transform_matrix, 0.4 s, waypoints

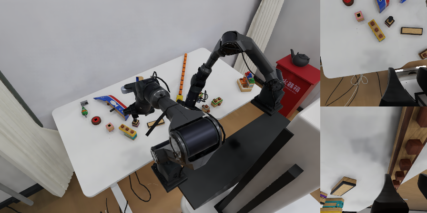R 213 17 42, -18 46 -87, -93 -37 0, 44. L 193 292 297, 33 1 -94, -17 -98 -7, 37. Camera -257 508 932, 53 -37 -77, -57 -82 0
right matrix: 0.320 -0.930 -0.184 0.213 -0.808 -0.369 0.460 0.017 -0.496 0.001 -0.868 0.042; gripper: 0.044
left matrix: 0.929 -0.172 0.327 0.193 -0.187 -0.982 0.012 0.292 0.319 -0.073 -0.945 0.297; gripper: 0.037

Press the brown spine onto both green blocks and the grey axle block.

right matrix: 0.325 -0.927 -0.186 0.207 -0.805 -0.375 0.460 0.032 -0.496 0.000 -0.868 0.017; gripper: 0.043
left gripper: 0.036
